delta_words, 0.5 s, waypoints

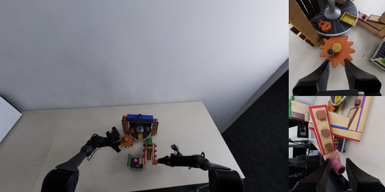R 127 856 242, -88 46 12, 48 86 17, 30. L -155 855 371, 48 79 38, 61 1 -79, 31. Camera 971, 2 72 69, 100 -2 0

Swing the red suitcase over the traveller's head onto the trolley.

R down 14 tipaway 8 ccw 6 tipright 2 open 1 L right 41 up 25 near 45 tipaway 4 cw 22 tipleft 8 open 1
